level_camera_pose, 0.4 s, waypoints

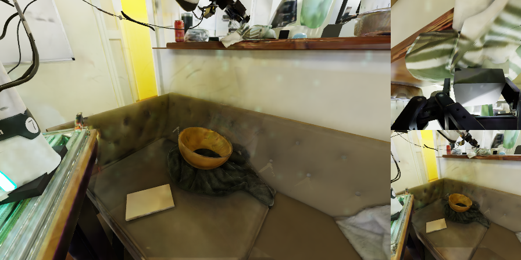R 240 -96 924, 78 61 11, -15 1 99, 66. Camera 609, -1 48 88, 100 2 0
R560476481578561511485501599066

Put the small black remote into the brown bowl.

R560476481578561511486501599018
